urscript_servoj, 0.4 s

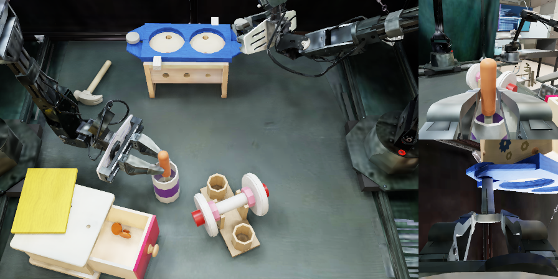R joints -26 -8 47 -120 31 137, 265 -115 197, 75 56 -34, -59 81 2, 31. L joints 2 20 62 25 -83 -3, -77 64 123, -39 -92 1, -92 39 0, 20. Camera -500 -11 857, 55 -3 -84, -2 -100 2
servoj([-0.4515, -0.1321, 0.8164, -2.0948, 0.5414, 2.3918]) # right
rq_move(128) # right
servoj([0.0318, 0.3464, 1.0802, 0.4310, -1.4503, -0.0446]) # left
rq_move(173) # left

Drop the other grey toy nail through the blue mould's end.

servoj([-0.4486, -0.1088, 0.8371, -2.1510, 0.5676, 2.4561]) # right
rq_move(184) # right
rq_move(232) # left
